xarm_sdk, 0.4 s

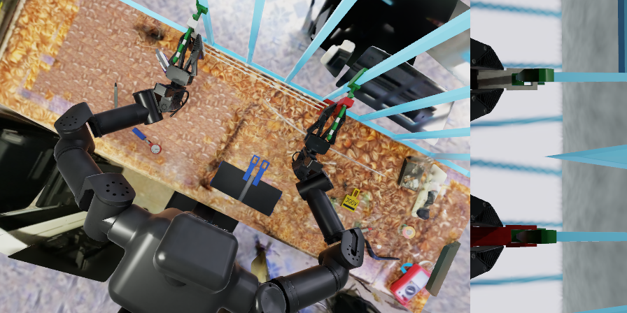R 598 -188 233, 94 8 34, 8 -100 0, 24. L 553 343 237, 94 7 34, 8 -100 -2, 24. Camera 295 32 996, -1 -1 -100, 52 -86 0
right.set_servo_cartesian([597.8, -188.3, 232.8, 0.0, -70.1, -175.3])
right.set_gripper_position(198)
left.set_servo_cartesian([552.6, 343.2, 236.6, -2.8, -69.9, -172.7])
left.set_gripper_position(198)

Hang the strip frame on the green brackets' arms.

right.set_servo_cartesian([598.1, -187.7, 229.6, -1.1, -70.0, -174.3])
right.set_gripper_position(0)
left.set_servo_cartesian([553.4, 345.0, 232.2, -2.8, -70.0, -172.5])
left.set_gripper_position(0)
